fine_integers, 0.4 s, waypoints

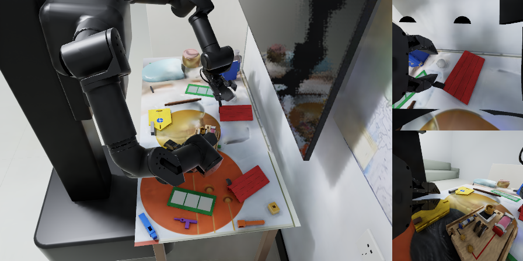R 154 -28 60, -49 74 -47, 38 -31 -87, 17. L 471 303 68, 45 48 -75, -80 -17 -58, 68. Camera 194 -895 1032, 7 70 -71, 100 -9 0
15431,-2785,6035,-19316,-7400,2741,1666,47117,30283,6787,-19768,14091,-1249,6805

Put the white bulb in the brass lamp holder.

15414,-2790,6034,-19312,-7401,2743,1660,47647,30387,6588,-19727,14088,-1216,6826
